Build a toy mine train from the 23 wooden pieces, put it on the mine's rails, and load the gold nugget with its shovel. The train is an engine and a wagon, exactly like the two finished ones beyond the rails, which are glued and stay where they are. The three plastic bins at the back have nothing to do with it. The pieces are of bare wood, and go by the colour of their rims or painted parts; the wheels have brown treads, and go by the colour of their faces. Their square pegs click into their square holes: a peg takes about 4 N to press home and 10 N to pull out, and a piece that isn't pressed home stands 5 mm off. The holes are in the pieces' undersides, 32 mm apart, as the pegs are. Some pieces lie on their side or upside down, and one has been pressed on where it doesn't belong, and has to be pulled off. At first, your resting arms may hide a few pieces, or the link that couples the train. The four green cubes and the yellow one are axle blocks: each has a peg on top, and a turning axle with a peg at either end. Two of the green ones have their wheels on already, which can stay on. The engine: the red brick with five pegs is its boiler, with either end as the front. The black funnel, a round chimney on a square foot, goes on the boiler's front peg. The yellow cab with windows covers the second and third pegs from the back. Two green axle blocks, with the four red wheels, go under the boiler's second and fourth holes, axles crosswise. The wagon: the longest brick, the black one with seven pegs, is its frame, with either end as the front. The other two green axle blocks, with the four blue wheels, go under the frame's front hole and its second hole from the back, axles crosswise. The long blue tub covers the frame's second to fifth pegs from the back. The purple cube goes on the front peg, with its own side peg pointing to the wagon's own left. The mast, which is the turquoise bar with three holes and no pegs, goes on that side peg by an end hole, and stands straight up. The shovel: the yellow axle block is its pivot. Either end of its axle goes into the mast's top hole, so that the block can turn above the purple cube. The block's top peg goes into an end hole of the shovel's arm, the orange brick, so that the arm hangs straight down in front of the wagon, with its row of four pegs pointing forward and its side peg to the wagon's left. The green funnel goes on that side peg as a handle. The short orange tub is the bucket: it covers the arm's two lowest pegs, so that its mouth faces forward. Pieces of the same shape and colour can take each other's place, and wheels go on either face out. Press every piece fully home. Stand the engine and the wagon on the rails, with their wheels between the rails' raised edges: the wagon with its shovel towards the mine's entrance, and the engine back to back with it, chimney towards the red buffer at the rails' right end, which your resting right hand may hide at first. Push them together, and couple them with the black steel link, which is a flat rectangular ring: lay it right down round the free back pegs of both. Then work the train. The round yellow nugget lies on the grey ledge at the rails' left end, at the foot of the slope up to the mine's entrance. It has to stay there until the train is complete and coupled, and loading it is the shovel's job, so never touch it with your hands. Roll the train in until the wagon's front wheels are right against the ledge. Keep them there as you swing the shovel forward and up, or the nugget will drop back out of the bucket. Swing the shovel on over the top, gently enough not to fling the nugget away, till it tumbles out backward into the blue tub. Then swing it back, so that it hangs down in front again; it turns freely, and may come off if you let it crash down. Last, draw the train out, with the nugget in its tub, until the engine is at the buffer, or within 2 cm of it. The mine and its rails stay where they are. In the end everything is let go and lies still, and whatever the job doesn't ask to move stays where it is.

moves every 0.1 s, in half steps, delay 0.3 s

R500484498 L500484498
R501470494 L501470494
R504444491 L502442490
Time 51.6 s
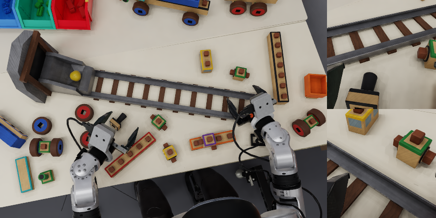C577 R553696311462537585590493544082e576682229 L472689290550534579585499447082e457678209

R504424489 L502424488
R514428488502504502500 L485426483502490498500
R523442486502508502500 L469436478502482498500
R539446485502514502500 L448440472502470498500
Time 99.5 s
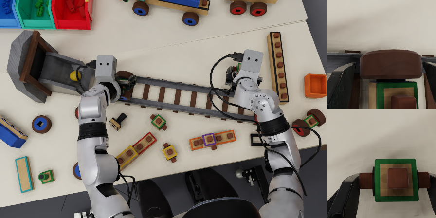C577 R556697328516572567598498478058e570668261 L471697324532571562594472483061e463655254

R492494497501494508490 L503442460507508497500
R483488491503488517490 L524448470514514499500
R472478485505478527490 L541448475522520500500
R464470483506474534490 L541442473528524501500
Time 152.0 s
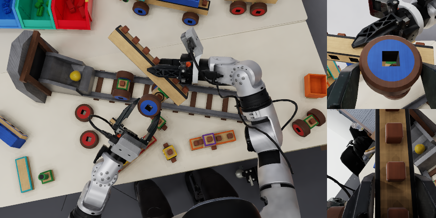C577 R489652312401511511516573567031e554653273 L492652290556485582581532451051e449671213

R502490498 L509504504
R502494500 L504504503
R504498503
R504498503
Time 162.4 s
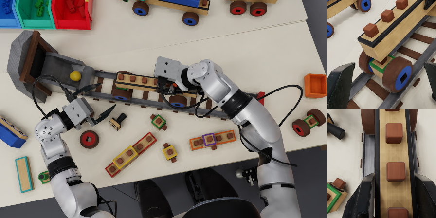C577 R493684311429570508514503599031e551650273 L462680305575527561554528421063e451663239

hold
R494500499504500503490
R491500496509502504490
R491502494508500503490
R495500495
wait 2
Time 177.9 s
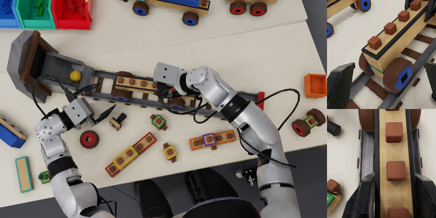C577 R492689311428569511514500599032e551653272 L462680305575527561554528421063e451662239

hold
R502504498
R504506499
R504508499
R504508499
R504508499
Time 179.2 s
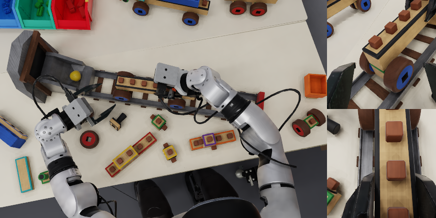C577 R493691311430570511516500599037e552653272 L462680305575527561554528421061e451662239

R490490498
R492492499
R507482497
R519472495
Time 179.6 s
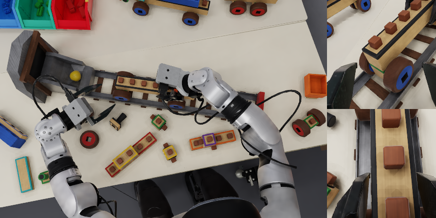C577 R494692311430571512516500599043e553654272 L462680305575527561554528421059e451662239

R538456493
R545446488
R532458490 L491502494496490497500
R510478490 L479504490494482497500
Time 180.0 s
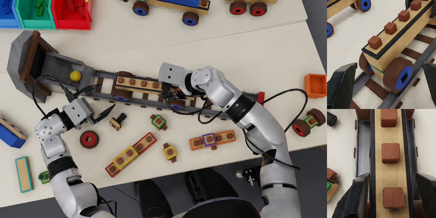C577 R496689311430571513516498599043e555653272 L462680305575527561554528421059e451663238

R495494493 L469502482491470494500
R500496500 L464496483491464492500
R500496502 L461494481492460490500
R500496502 L462490483494460491500
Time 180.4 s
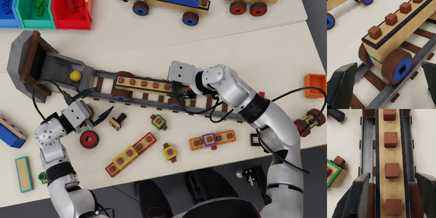C577 R501683310430571512515498599043e561651272 L460682303570530565560525424059e449664234

L457490482492458490500
L457488482491458492500
L455488480491456492500
L455490478491456492500
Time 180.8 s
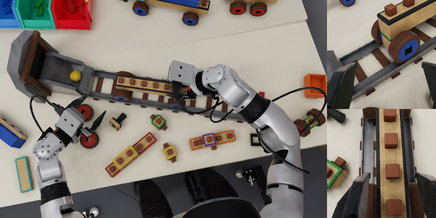C577 R501683310430570512515499599043e561651272 L453684299555533577577517438059e445664222

L455490478491456492500
L453490477491458492500
L451490477491458494500
L450492475491456494500
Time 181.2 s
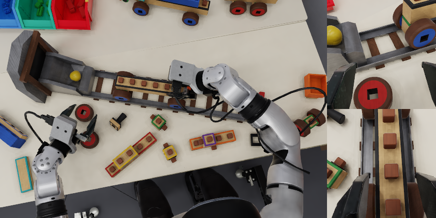C577 R501683310429570512515499599043e561651272 L446684295535537586591510459059e444662213

L450492475491456494500
L450494475491456494500
L450494475489458496500
L448496472489456496500e499484482
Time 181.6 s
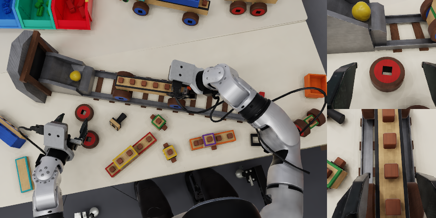C577 R501683310429570512515499599043e561651272 L439685291515543589598503482059e443660207

L448500470487456496500
L448500470489456494500
L448502470489456494500
L447504468487456494500
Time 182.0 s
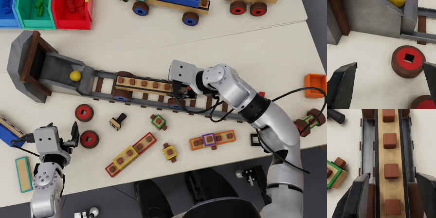C577 R501683310429570512515499599043e561651272 L431685287494549587600500507059e443658204

L447508468487456494500
L445508468487456494500
L443510467487456494500
L441510467485456493500
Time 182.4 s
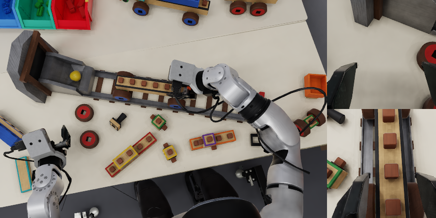C577 R501683310429570512515499599043e561651272 L423686282475556579595497531059e443658203

L441514467485456493500
L443516467487456494500
L460516472489470496500
L466516476489474496500
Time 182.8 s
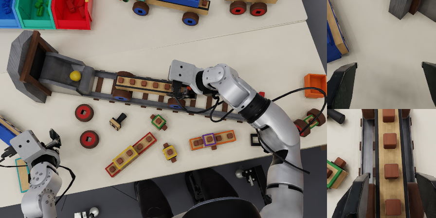C577 R501683310429570512515499599043e561651272 L415688278460563567584497554059e443659205

L467514478490476498500
L465512479492476499500
L471512479492480497500
L477508484494486499500
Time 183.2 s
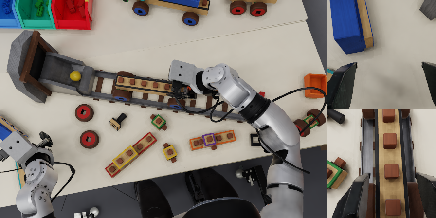C577 R501683310429570512515499599043e561651272 L409690275451567555574498568059e443659208

L480508484494486499500e504510511
L480508484494486499500e504512511
L477506484494484499500
L471502482494484501500
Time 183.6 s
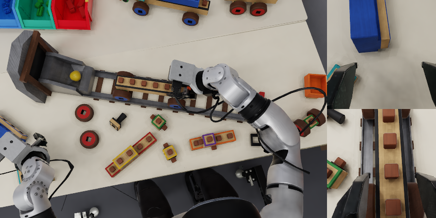C577 R501683310429570512515499599043e561651272 L406691274447570548567498574059e443660211

L478504486496488501500
L484506485496494501500
L490504488495496503500
L490500490
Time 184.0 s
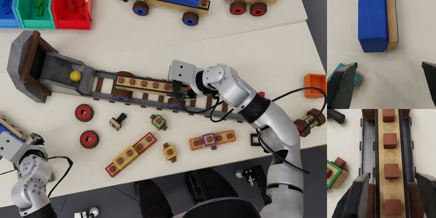C577 R501683310429570512515499599043e561651272 L403692273446572544562498579059e443661213

L492500490
L492500490
L494500491
L495498495
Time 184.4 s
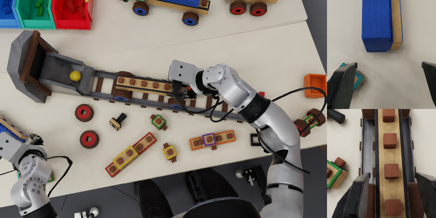C577 R501683310429570512515499599043e561651272 L403692273445572542561499580059e443661213

L496496497
hold
hold
hold
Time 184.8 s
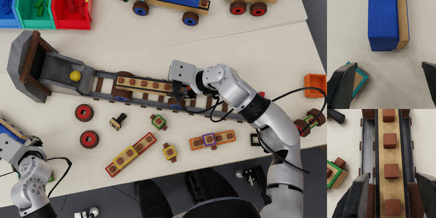C577 R501683310429570512515499599043e561651272 L402693271444572541560501580059e443661213

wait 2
L495504503
L493508507
L490512508
L490516508
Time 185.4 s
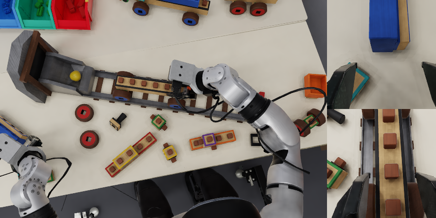C577 R501683310429570512515499599043e561651272 L402692271444572541560501580059e443661213

L490516508
L493514507502500500500
L493516507
L492516509
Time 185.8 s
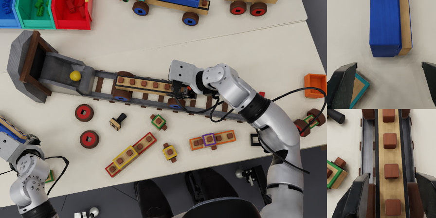C577 R501683310429570512515499599043e561651272 L400694273443572540559502581059e443661215

L492520509
L492518509
L492518509
L495516507
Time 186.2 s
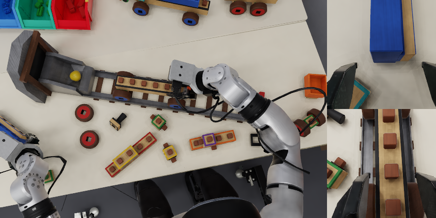C577 R501683310429570512515499599043e561651272 L398695274443571541559501581059e443661216

L495518507
L494518509
L492518509
L492518509
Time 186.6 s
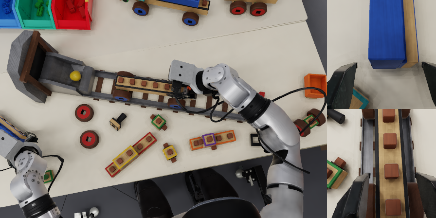C577 R501683310429570512515499599043e561651272 L397697275443571541559501581059e443661218

L493520507
L497518508
L499512506
L501508504
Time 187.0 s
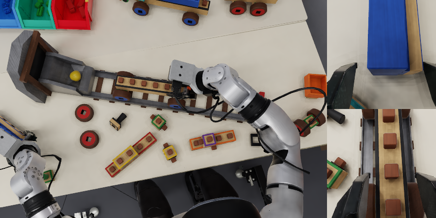C577 R501683310429570512515499599043e561651272 L395699276443571541559501581059e444661220

L503506505
L503504505
L505504505
L505504505
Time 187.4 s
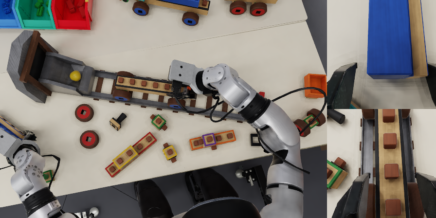C577 R501683310429570512515499599043e561651272 L394700276443571541559501581059e444661222

L504502503
hold
hold
hold
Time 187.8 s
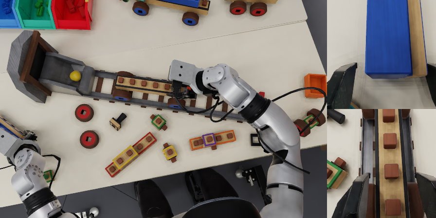C577 R501683310429570512515499599043e561651272 L394701276443571541559501581059e444661222

R500500500500500500521 L502500502500502498460
R500500500500500500521 L500500502500502498460
R500500500500500500513 L500500500500500500460
L499502496498498500460
L498500498498500500460
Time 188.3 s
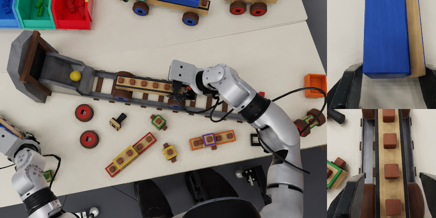C577 R501683310429570512515499599057e561651272 L395701277443571541560501580044e444661222

L500500498500500500460
hold
L498492498
L500484500
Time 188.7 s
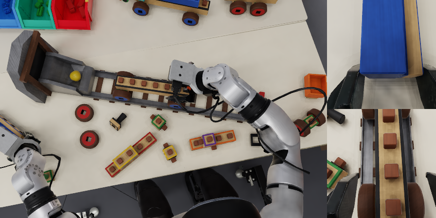C577 R501683310429570512515499599064e561651272 L395701277444571542560500580042e444661222

L500470500
L499456504
R507476483494496499500 L497464504
R516450468490494498500 L499480504
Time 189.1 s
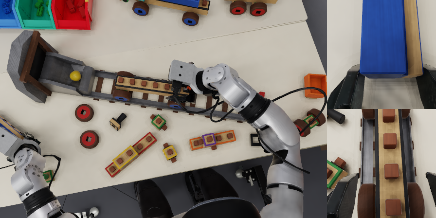C577 R501683310429570512515499599064e561651272 L395700277444572541560501580042e444661222

R522430459488490500500 L499490504
R522424457490490500500 L499490506
R524426458488490500500 L497490504
R516450470492494501500 L497490504
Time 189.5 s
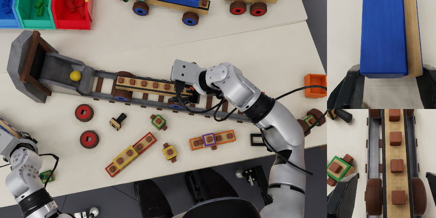C577 R503678307430571508514502599064e563648272 L395696277444572541560501580042e443659221

R512452468490492500500 L499492504
R513444462488490500500 L499494504
R518428457488490500500
R512454468490494500500
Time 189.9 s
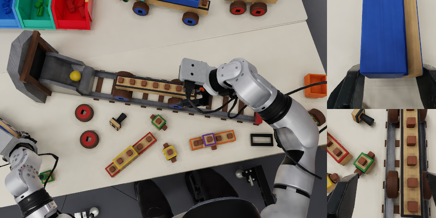C577 R507667301430571500508508599064e567641272 L395696277444572541560501580042e443659221

R499466461488494500500 L508492479502510500490
R489468451486492499500 L516486458506520501490
R489474461490492500500 L526470446511530504490
R494488479494496499500 L535456453520536504490
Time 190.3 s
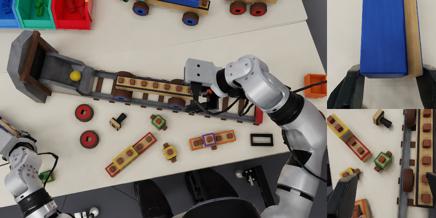C577 R509658295430571492503514599064e568636271 L395695277444571542560501580042e443658220

R499496496 L525452472522528504490
L521442475526530505490
L518440467528532505490
L514438454529534507490
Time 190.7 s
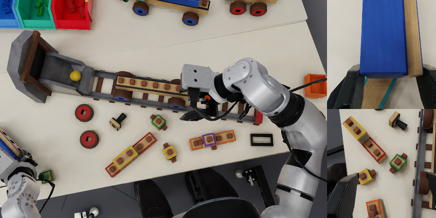C577 R507655289431571486500519598064e567634271 L398694264450570550571501570042e443656204

L513430462533534508490
L507424473535534510490
L507426475533532510490
L510424488532530512490
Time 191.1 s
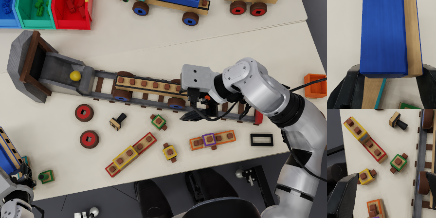C577 R507654289431571486500519598064e567634271 L403686257461562568584492554042e446653192

L513426494532528512490
L524432513526528515490
L533438522521526516490
L529456519514518515490
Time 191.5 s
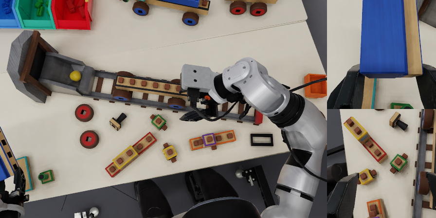C577 R507654289431571486500519598064e567634271 L406673256475544586594488533042e449651186

L540466528507516516490
L547474533501516516490
L556476541499516518490
L560484541495516517490
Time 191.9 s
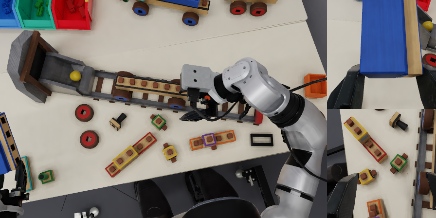C577 R507654289431571486500519598064e567634271 L412664260486532594598493517042e449651185

L562492540493514517490
L564498540489514514490
L564508538487512514490
L564512538485512516490
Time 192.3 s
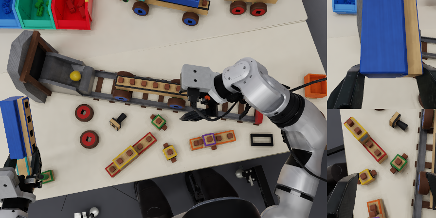C577 R507654289431571486500519598064e567634271 L423659269494531595600504505042e448650187

L563516536485512516490
L560518537483512513490
L558522537483510513490
L556522537481510513490
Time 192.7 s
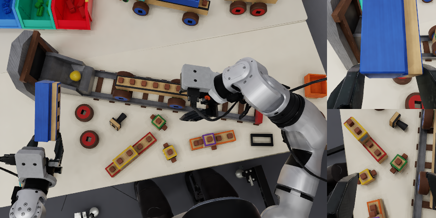C577 R507654289431571486500519598064e567634271 L435659277501537593599515493042e445646192

L556526539483512513490
L554528540483512513490
L549526541485512514490
L540526548491514515490
